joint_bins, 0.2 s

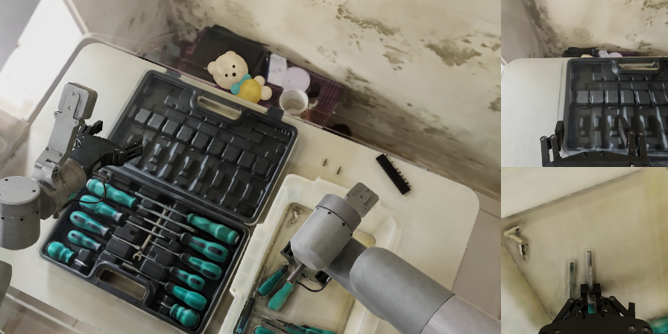R joints 37 40 -77 -93 137 6 -70, 311 -148 11, -1 1 -100, -46 -89 -1, 8. L joints 14 11 4 -105 -8 38 -6, 450 207 108, 77 -15 -62, -17 -99 2, 70. Camera 132 -94 953, 34 7 -94, 21 -98 0

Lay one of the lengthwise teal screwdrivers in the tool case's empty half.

128 128 128 128 128 128 128 0 128 128 128 128 128 128 128 255
